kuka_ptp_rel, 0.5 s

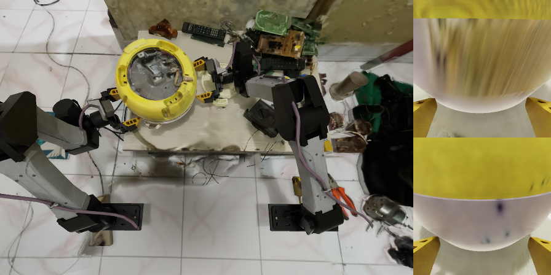R joints 21 153 102 31 -82 -31, 452 38 69, -23 97 -4, 95 24 20, 94. L joints 18 129 36 75 80 27, 367 259 60, 46 -89 -5, -88 -44 -18, 94. Camera 91 -4 644, 27 0 -96, 0 -100 0

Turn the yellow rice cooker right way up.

R: PTP_REL {A1 0.28, A2 0.14, A3 0.56, A4 -0.74, A5 -0.93, A6 -0.85}
R: GRIP(94.0)
L: PTP_REL {A1 -0.42, A2 -0.94, A3 -0.01, A4 -1.78, A5 0.91, A6 1.63}
